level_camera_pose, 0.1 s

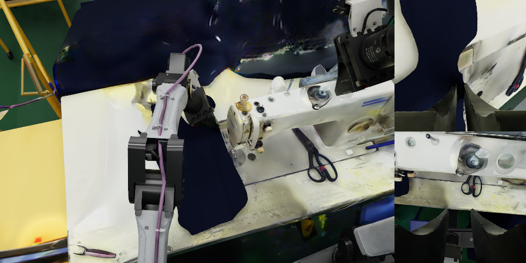R 286 455 389, -18 87 46, 93 0 36, 28. L 49 744 498, 53 80 28, 79 -59 19, 9. Camera 783, 0 85 53, 100 0 0
R571614347482587546593500536028 L512686374553580528579441519009

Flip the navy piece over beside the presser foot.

L511687374552581528579442519000
